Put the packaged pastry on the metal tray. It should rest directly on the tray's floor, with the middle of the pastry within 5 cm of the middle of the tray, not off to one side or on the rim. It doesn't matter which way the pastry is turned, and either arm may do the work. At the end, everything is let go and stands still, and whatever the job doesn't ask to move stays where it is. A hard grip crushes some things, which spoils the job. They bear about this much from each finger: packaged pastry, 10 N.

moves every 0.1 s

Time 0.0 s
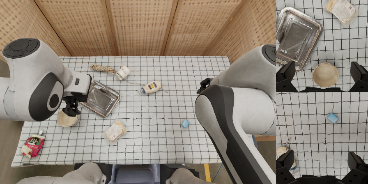C568 R565635293499600504495504400085e560554171 L440641296500600497494497400085e435554180

L510508492500494502500
L520516485499488503500
L523519482499487504500
L528525478499485504500
L530528475500484503500
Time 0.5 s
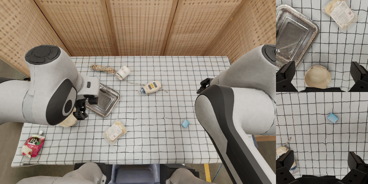C568 R565635293499600504495504400085e560554171 L447645292495600494507495400085e437554180

L531529474501484503500
L532532472501483503500
L531534472501483503500
L530534473501483503500
L528537474501483503500
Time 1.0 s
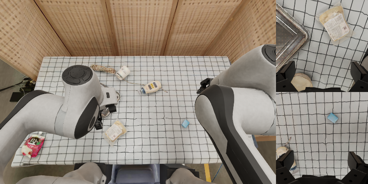C568 R565635293499600504495504400085e560554171 L458656284491599492527495404085e439554178

L527539476501483503500
L525540477500483503500
L523544479499483503500
L522547482498483503500
L522549484497483503500
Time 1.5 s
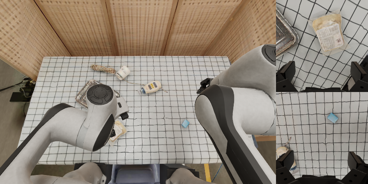C568 R565635293499600504495504400085e560554171 L465669278487599493546499411085e442554179

L517539488496488502500
L514537490496488501500
L512534492496488501500
L510533493497487501500
L508531493497488501500
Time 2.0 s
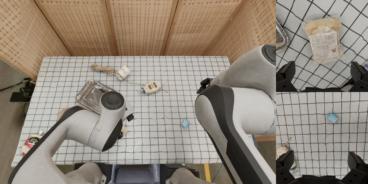C568 R565635293499600504495504400085e560554171 L469680275485598490557500418085e445550190

L506527494497490501500
L505524495497490501500
L503521496497489501500
L503519497497489501500
L503517497497489501500
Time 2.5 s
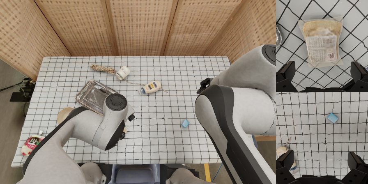C568 R565635293499600504495504400085e560554171 L470686274484598487565501424085e447548197

L504517498497490501500
L505516499498490501500
L505513499498493501500
L505510500498495500500
L504507500498497500500
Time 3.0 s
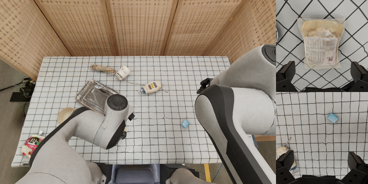C568 R565635293499600504495504400085e560554171 L470689273484597485571501430085e449547201

L503506501498498500500
L503506500
L503506500
L503505500
L502504500
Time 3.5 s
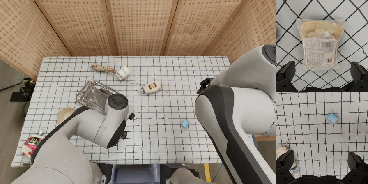C568 R565635293499600504495504400085e560554171 L471690273484597484572500431085e449547203

L501503501
hold
hold
L498499500
L498498500
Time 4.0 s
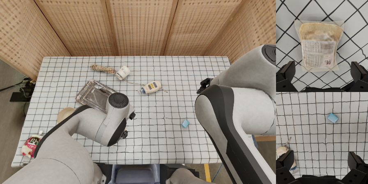C568 R565635293499600504495504400085e560554171 L471691274484597483572499431085e449547206

L498498500
L498498500
L499498500
L499498500
L499498500
L499498500
L499498500
L499498500
L499498500
L499498500
L499498500
L499499499
L499499498
L499500498
L499500497
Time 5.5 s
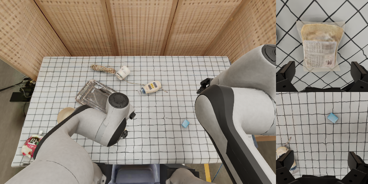C568 R565635293499600504495504400085e560554171 L471690274484597484572500431085e449547205

L498501497
L498501497
L499500497
hold
hold
hold
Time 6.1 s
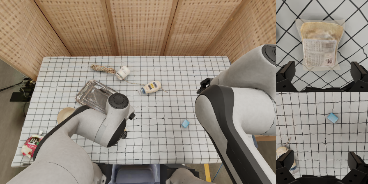C568 R565635293499600504495504400085e560554171 L471690273483597483572500431085e449547205

hold
hold
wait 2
L498510502500498499500
L496520505
L494530504500497499500
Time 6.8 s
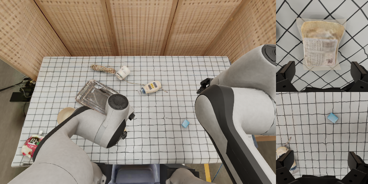C568 R565635293499600504495504400085e560554171 L469691273483597485573502431085e449547206

L494539503499496499500
L497544499497497498500
L501546497496498497500
L505543496496499496500
L507539496496499496500
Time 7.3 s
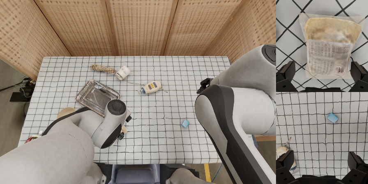C568 R565635293499600504495504400085e560554171 L465702273480597486574505433085e449546220

L509532497496499495500
L510526498497499495500
L510519499497499495500
L510515501497498495500
L510511503498498495500
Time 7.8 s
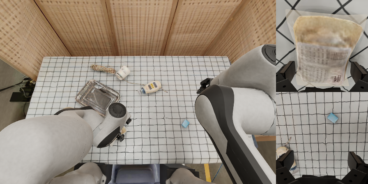C568 R565635293499600504495504400085e560554171 L465707271480597484574504433085e448547230

L510510505498499495500
L510509505498499495500
L509509505498499495500
L508509503497499496500
L507508499497499497500
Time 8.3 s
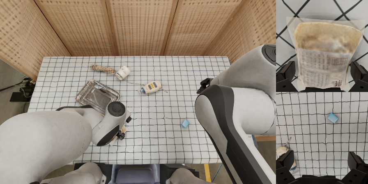C568 R565635293499600504495504400085e560554171 L466708273483597485574503433085e447548233

L506507496497499498500
L504505495
L501502496499500499487
L499500499500501500487
L498498500501501501488
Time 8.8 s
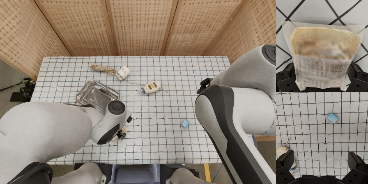C568 R565635293499600504495504400085e560554171 L468710272485597482575499434073e446549238

L497498500
L497498500
L497498500
L497498499
L497498499
L497498499
L497498499
L499491501
L500483502
L503467505
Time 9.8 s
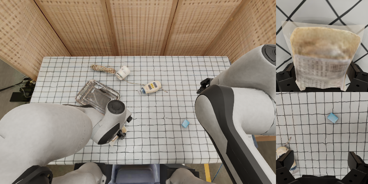C568 R565635293499600504495504400085e560554171 L468709272486597481575498434072e446548234

L506452508
L509441512502502501500
L512435515503502501500
L510450511503502500500
L508468506
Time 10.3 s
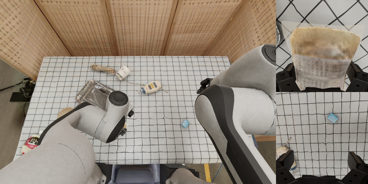C568 R565635293499600504495504400085e560554171 L469692277482597484575503434072e450546211

L506486500
L506496496498500497500
L507500494497500496500
L506501495497500497500
L505500497
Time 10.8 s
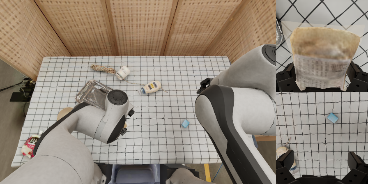C568 R565635293499600504495504400085e560554171 L470690277484597483574501433072e450547207

L503500498
L503500500
L502500500
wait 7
L493497513500498500500
L484493525
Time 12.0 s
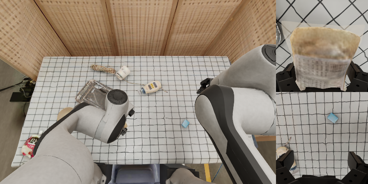C568 R565635293499600504495504400085e560554171 L470689277485597483575500434072e450547207

L483494525
L476493532499498501500
L472495536
L472496536499499502500
L471497539499498501500
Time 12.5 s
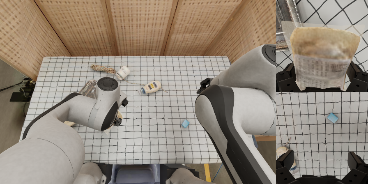C568 R565635293499600504495504400085e560554171 L463685288487598483577500437072e449546211

L470498541
L471499539498499502500
L470502540498499502500
L471504542498499502500
L473505540499499501500
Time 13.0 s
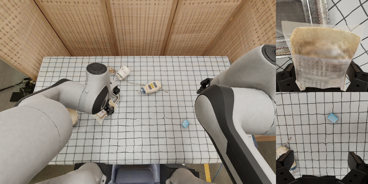C568 R565635293499600504495504400085e560554171 L453684301487598482579500439072e446546223

L472509541499498501500
L471513541
L473514539499499502500
L475522539499498502500
L477529538500497502500
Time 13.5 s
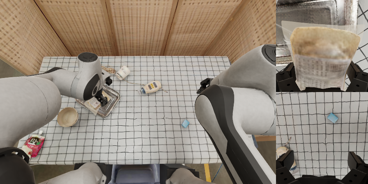C568 R565635293499600504495504400085e560554171 L443687314487597481581499441072e439548237

L480531535500497501500
L485536531
L489537527501498501500
L492536522502498501500
L495529519503498501500
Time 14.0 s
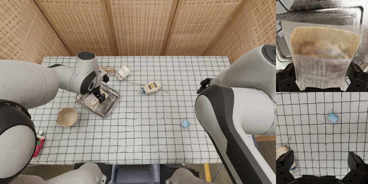C568 R565635293499600504495504400085e560554171 L437699321488597478583497444072e432554251

L497524516503499501500
L498519513503499502500
L499516512504499502500
L500513511504499502500
L501512511504500502500
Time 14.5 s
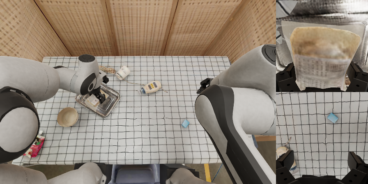C568 R565635293499600504495504400085e560554171 L436705322489597477584497446072e429557257

L502509510504500502500
L502509510504501502500
L502510510504501502500
L502511510504501502500
L502509510503501502500
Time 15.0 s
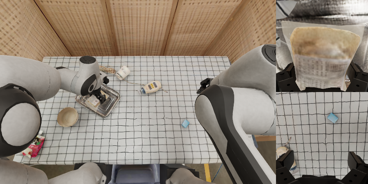C568 R565635293499600504495504400085e560554171 L436708322489597477585497447072e429559259

L502507510503501501500
L502504510504501501500
L502503510504501501500
L502502509504501502500
L502502509504501502500
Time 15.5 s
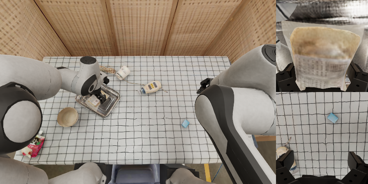C568 R565635293499600504495504400085e560554171 L436709323488597478584498446072e428559260

L502502507503501501500
L502502505
L501501503
hold
hold
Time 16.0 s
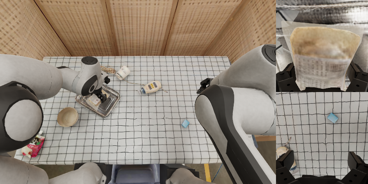C568 R565635293499600504495504400085e560554171 L437709325488597480584500446072e428560261

hold
hold
hold
L500499499500500500513
L500499499500500500513
L500499499500500500512
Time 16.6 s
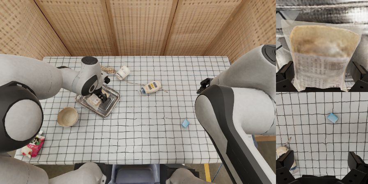C568 R565635293499600504495504400085e560554171 L437709325488597480584500446085e428560261

hold
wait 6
L501489501
L503478503
L505459507
L506441508
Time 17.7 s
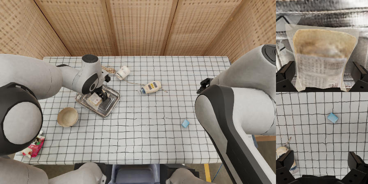C568 R565635293499600504495504400085e560554171 L438705327487597481584501446085e429558259

L506428509
L506422508
L504442502
L502465497
L502486493497500498500
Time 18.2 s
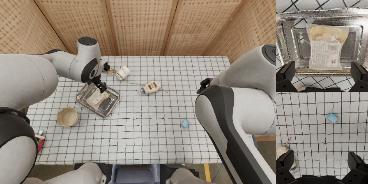C568 R565635293499600504495504400085e560554171 L439684332484597483584504446085e434552248

L502498491496500497500
L503501491496500496500
L503501492497500496500
L502501494498500497500
L501500496
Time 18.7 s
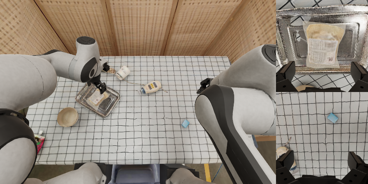C568 R565635293499600504495504400085e560554171 L440684330487597481584501446085e434552247

L501500497
hold
hold
hold
hold
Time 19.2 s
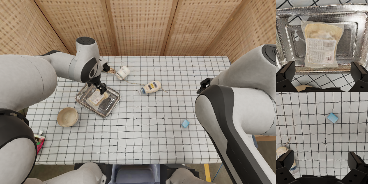C568 R565635293499600504495504400085e560554171 L440684330488597480584500446085e434552247

hold
hold
hold
hold
hold
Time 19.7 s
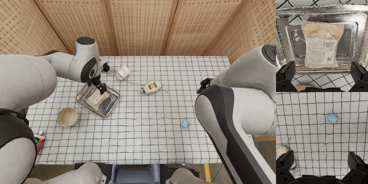C568 R565635293499600504495504400085e560554171 L440684330488597480584500446085e434552247

hold
hold
hold
hold
hold
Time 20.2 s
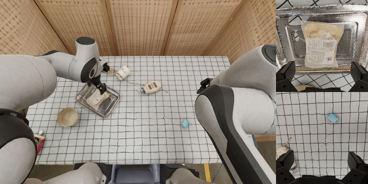C568 R565635293499600504495504400085e560554171 L440684330488597480584500446085e434552247

done
